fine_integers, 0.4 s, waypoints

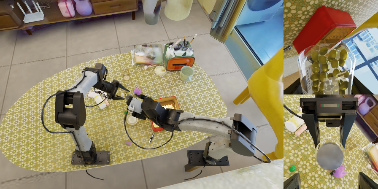R 231 73 214, 66 60 -45, 74 -43 51, 63. L 307 128 153, -12 -84 -53, 74 -43 51, 46. Camera -154 30 977, 49 1 -87, 0 -100 -1
23094,7262,21378,-20490,-16353,-16035,6275,30651,12811,15284,20315,8344,-6192,4633

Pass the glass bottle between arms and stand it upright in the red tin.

25446,9489,19446,-20505,-16420,-15974,6166,30651,12811,15284,20315,8344,-6192,3616
